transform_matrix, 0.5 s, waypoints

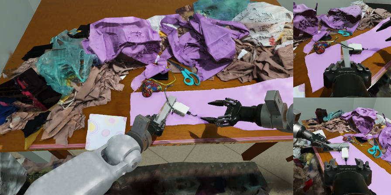R 456 -101 104, 58 57 -58, 71 -70 1, 72. L 505 54 33, 58 -58 -57, -70 -71 1, 31. Camera 158 198 709, 55 -13 -82, -23 -97 0
right matrix: 0.401 0.711 0.579 0.456 0.418 -0.704 0.574 -0.101 0.815 0.012 -0.579 0.104; gripper: 0.072
left matrix: 0.409 -0.704 0.581 0.505 -0.398 -0.710 -0.581 0.054 0.821 0.006 -0.571 0.033; gripper: 0.031

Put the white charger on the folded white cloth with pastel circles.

right matrix: 0.407 0.712 0.573 0.467 0.409 -0.703 0.582 -0.091 0.817 -0.002 -0.577 0.096; gripper: 0.071
left matrix: 0.409 -0.702 0.583 0.506 -0.402 -0.712 -0.575 0.056 0.819 0.001 -0.574 0.026; gripper: 0.000
